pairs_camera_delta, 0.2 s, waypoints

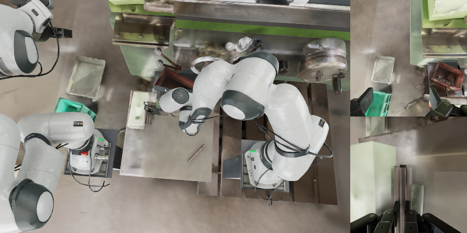R -126 -20 1252, -43 18 89, 89 22 39, 14. L -442 -311 884, 3 -24 97, 100 8 -1, 89. Camera 1242, 1 -26 -97

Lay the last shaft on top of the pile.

R: position x=+20 y=-5 z=-19 rotation rx=-0.1 ry=+0.1 rz=-0.2 grip=-1 | L: grip=+1
